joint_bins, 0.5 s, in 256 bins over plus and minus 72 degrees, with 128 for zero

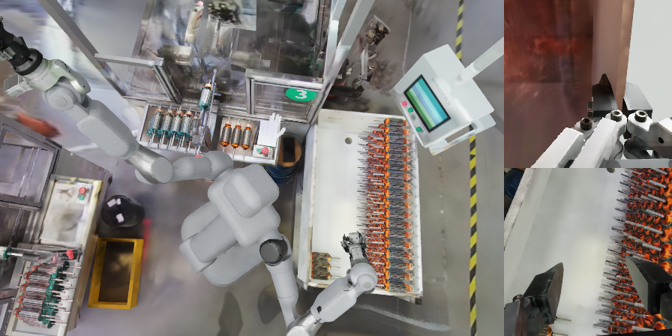R joints -116 24 113 121 19 -30 -86, 336 -373 994, 44 36 -82, 88 -36 31, 58. L joints 24 83 18 -38 131 4 15, -270 525 2008, -9 29 95, -24 -94 26, 6. Camera -67 -144 2437, 14 20 -97, 82 -57 0

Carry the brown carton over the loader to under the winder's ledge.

128 128 128 128 128 128 128 171 152 130 157 139 147 95 90 0
